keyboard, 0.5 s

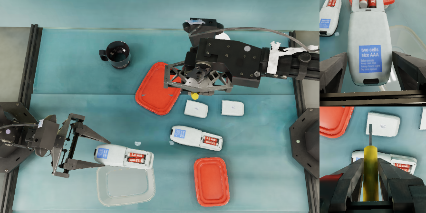R 86 672 244, 2 100 5, 100 -1 -8, 16. L -143 717 93, 92 36 -18, -18 -1 -98, 52. Camera 835, 0 96 29, 100 0 0

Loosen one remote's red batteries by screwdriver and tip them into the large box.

R> d1 x16 L> a1 r4 s4 l1 x40
